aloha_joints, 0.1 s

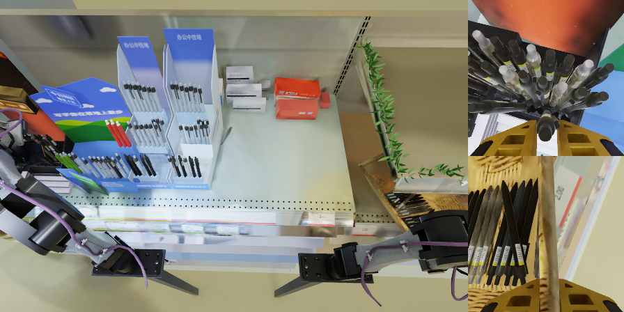R joints -86 108 28 24 -25 -7, 94 -634 72, 45 -48 -75, -88 -40 -28, 7. L joints 54 90 75 -44 22 33, 279 591 299, 58 17 -80, 27 -96 -1, 10. Camera -121 -28 1033, 48 3 -88, 3 -100 -2
[0.941, 1.575, 1.315, -0.766, 0.382, 0.567, 0.11, -1.498, 1.880, 0.492, 0.423, -0.430, -0.114, 0.07]

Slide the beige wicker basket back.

[0.938, 1.621, 1.322, -0.764, 0.378, 0.566, 0.00, -1.341, 1.817, 0.365, 0.563, -0.277, 0.101, 0.00]
